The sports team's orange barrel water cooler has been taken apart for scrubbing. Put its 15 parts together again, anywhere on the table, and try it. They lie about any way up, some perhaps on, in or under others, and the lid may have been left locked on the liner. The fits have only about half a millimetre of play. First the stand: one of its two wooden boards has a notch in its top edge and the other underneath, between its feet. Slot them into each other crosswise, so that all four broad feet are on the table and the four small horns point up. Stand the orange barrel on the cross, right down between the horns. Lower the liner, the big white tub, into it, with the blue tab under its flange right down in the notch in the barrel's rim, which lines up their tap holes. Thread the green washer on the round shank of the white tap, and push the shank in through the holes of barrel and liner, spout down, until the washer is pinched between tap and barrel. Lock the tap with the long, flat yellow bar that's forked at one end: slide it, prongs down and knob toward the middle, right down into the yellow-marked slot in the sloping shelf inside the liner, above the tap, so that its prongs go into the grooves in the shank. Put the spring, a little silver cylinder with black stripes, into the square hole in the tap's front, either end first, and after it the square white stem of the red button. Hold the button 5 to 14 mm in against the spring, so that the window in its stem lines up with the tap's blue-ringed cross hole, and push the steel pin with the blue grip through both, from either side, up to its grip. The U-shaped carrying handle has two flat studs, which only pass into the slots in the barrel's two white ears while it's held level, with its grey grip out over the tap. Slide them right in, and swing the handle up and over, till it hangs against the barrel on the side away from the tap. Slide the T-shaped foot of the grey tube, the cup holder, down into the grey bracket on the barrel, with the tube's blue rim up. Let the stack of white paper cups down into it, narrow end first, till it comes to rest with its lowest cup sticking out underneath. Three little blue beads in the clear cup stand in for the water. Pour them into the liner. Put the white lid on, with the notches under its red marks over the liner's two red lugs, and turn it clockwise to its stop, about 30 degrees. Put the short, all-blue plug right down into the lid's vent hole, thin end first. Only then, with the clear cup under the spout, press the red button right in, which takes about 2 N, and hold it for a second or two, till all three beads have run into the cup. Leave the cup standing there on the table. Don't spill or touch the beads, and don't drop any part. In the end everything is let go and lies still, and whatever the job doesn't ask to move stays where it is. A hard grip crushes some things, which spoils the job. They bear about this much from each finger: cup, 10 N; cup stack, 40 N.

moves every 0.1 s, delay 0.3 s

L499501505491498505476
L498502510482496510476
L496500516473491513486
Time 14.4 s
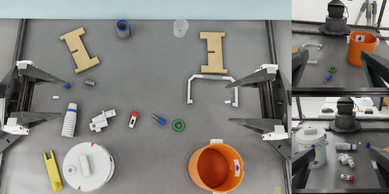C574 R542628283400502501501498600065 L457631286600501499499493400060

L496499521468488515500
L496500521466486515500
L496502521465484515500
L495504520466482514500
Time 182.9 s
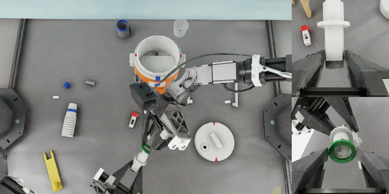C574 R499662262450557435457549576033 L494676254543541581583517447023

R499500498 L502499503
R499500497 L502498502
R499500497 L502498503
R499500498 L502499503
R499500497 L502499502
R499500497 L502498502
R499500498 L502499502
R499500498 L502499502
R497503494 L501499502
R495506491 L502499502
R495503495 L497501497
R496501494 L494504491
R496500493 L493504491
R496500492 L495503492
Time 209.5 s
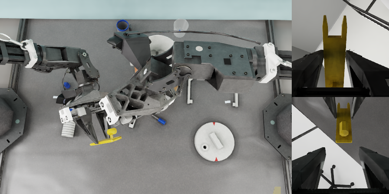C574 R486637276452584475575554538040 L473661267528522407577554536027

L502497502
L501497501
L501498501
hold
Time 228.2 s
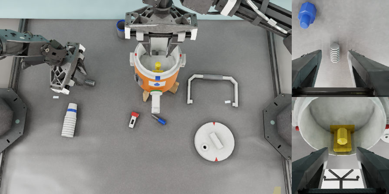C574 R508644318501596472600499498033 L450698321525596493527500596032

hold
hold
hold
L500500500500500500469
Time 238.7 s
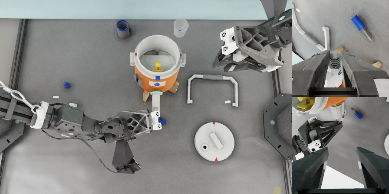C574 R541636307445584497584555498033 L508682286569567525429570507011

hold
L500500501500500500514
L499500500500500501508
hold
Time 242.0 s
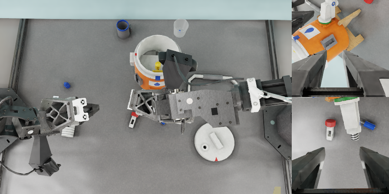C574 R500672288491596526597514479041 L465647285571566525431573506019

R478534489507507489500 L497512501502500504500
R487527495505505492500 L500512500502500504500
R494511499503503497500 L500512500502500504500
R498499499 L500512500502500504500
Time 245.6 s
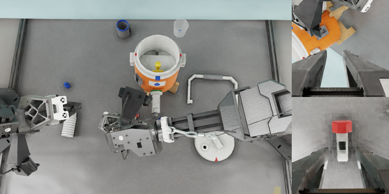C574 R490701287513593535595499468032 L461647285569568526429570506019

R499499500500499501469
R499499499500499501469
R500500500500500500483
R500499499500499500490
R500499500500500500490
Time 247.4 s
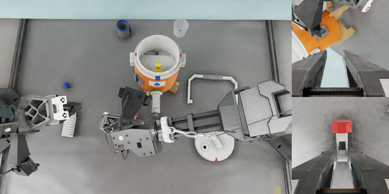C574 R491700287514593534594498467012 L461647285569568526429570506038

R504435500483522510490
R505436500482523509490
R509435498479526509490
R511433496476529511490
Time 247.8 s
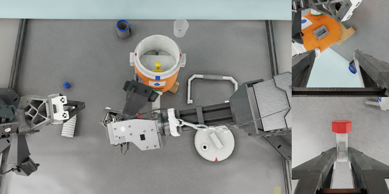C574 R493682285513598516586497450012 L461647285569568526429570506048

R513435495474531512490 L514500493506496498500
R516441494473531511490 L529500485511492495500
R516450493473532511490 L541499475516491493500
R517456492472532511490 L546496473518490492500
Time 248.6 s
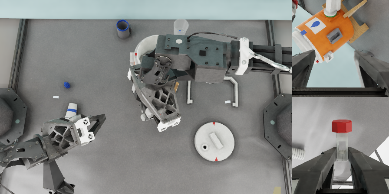C574 R504647279478589459534468412012 L479650276567552553434574510048

R517494493472533510490 L546493474518487490500
R516500495471534510490 L545492474517486489500
R516508496471533509490 L545490472517487489500
R515513498473531508490 L544489473517486489500
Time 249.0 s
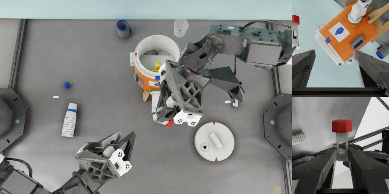C574 R511642276448568448507443418012 L496651267560532573438577517048

R512516500477527506490 L537489484513489491500
R510516501480523504490 L530488496509491493500
R505512500487515501490 L517486503505495494500
R501508500492507499490 L508485507502497495500
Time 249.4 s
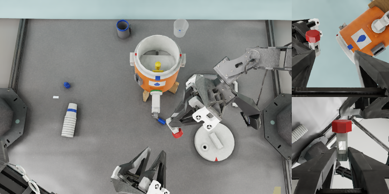C574 R516645274425546453491423437012 L511652258551512585442578524048

R498506501496503499490 L501484504500499497500
R498505501497502499490 L499484501499499497500
R498506501497502498490 L499484501
R498505501497501498490 L499485501
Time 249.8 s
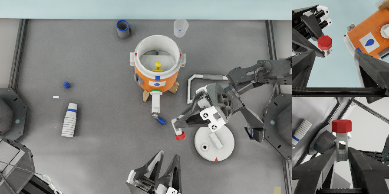C574 R517646273420542456488418443012 L515652259549508587443578525048

R498505501 L499487501
R498504501 L499488501
R499502501 L499490501
L499491500
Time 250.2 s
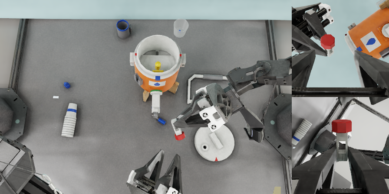C574 R517647273420542456487417445012 L515651259548508587443578524048

L499494501
L500497501
hold
hold
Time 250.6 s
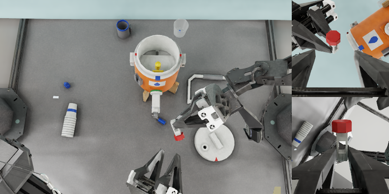C574 R517648273420542456487417446012 L514649259548508587444579524048

hold
L506502510500500500492
L511502521500498500492
L513504525500498500495
L512503524
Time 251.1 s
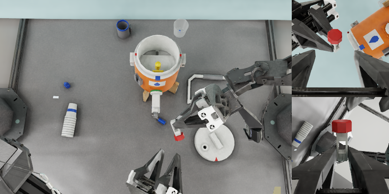C574 R517648273420542456487417446012 L515649260548508587444580524045

L509504515
L506504509
L503504503
L501503501
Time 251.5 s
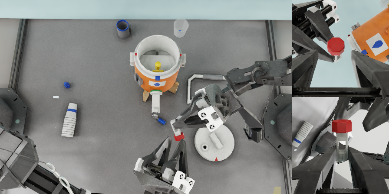C574 R517648273420542456487417446012 L519648268546508588444580522041

L500504500
L500504499
L500503500
L500504500
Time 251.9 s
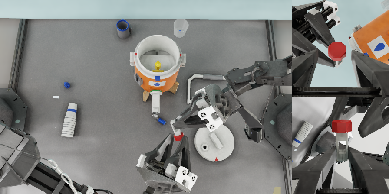C574 R517648273420542456487417446012 L520649269547508588444580523041

L499504500
L500503500
L500503500
L500502500
L500502500
L499503500
L500502500
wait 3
L500501500500500500460
L500502500500500500460
L500501500500500500474
L500501500501500500480
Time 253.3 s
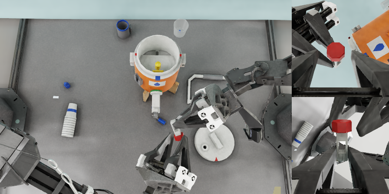C574 R517648273420542456487417446012 L520649269547508588444580523026

L500500500501500500480
L500500500501500500480
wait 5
R500500500500500500514
R500500500500500500508
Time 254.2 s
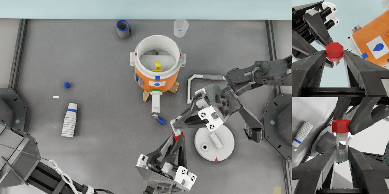C574 R517648273420542456487417446013 L520649269547507588444580523021

hold
hold
hold
hold
hold
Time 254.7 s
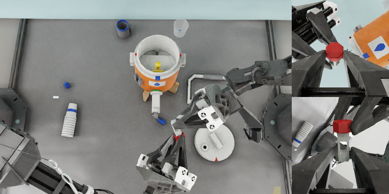C574 R517648273420542456487417446019 L520649269547507588445580523021

hold
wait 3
R509494505500500500521
R519489511500500500521
R532488513506496497512
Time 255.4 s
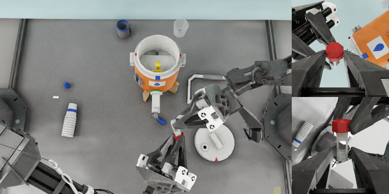C574 R517648273420542456487417446019 L520649269547507588444580523021

R541490512512491495500
R546496507521483491500
R547501503528477488500
R543503502532474488500
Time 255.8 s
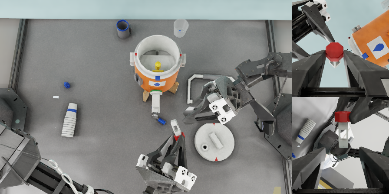C574 R526644277423546455486421441040 L520649269547507588444580523021

R540504503532473488500
R534506502532472489500 L490495490496502499490
R530507501531471490500 L479490480493503498490
R525508502531469492500 L466482470488505494490
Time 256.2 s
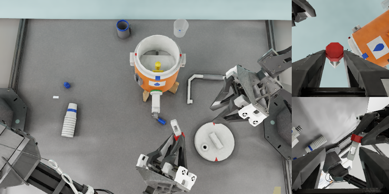C574 R545647279449575458500451413040 L519650269547508588444579523021

R521509503531468492500 L457477465484507491490
R515511504531468493500 L457485476481508490490
R511512503530467494500 L461494487480508491490
R506513503529466495500 L468505503480508491490
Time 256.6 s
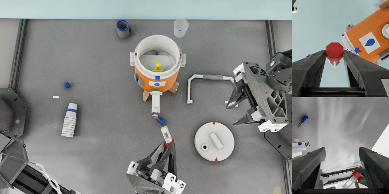C574 R553650280469591472526479406040 L510648261551515585448583517021

R503515504529466495500 L473512512480508491490
R498517504528466496500 L476518518480508492490
R496520503528465495500 L478522521481508493490
R492522503528464496500 L479523523481507492490
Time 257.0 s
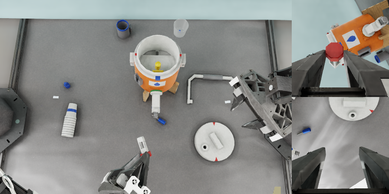C574 R557654281482598495561507421040 L498650260561528574458591501021

R489523503527463496500 L479523524481507492490
R484524504526463496500 L478519518482507493490
R481525504527463497500 L478516513483507494490
R476526503526462498500 L485509506490505496490
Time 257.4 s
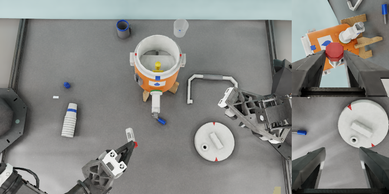C574 R554661282484597519588523457040 L490658267571537560466592482021

R473527502525461498500 L493504503496502498490
R469528503525461498500 L498501502
R466529502525460498500
R462530501524460498500 L499501502
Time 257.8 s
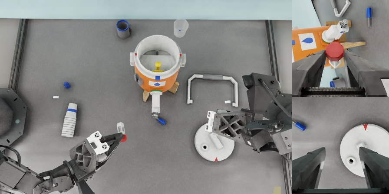C574 R545671283473588539596524512040 L485662270576541550469591472021

R459531499524459498500
R457531499522461498500
R458530500521463498500
R464526503515473499500
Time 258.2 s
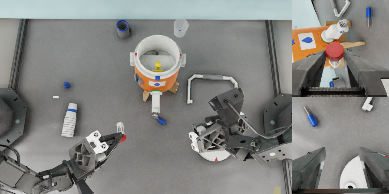C574 R531682283455577545580513559040 L485662270576541550470591471021

R470523505511481499500
R481511504506489500500
R488501501503494501500
R493496499502496502500
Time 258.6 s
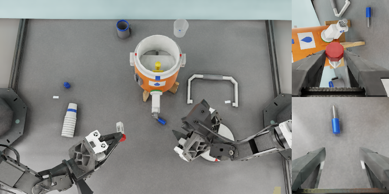C574 R520692284444572542560500580040 L485662270576541550470591471021

R494496498501497502500
R495496498
R496496499
R497496499
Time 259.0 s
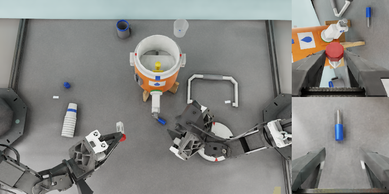C574 R519693284443571541558499582040 L485662270576541550470591471021

R498497499
R498497499
R498498499
R499498499
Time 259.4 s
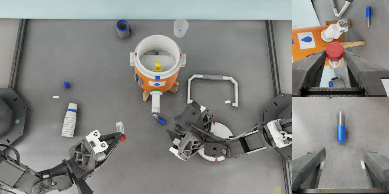C574 R518692284442570541557499582040 L485662270576541550470591471021

hold
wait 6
R493508505500501500490
R486517509500501499490
R484521513500501499494
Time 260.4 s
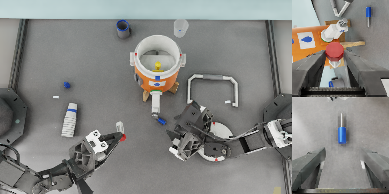C574 R517692284441570541556499583038 L485662270576541550470591471021

R486521514
R491517510
R494513506
R498508504
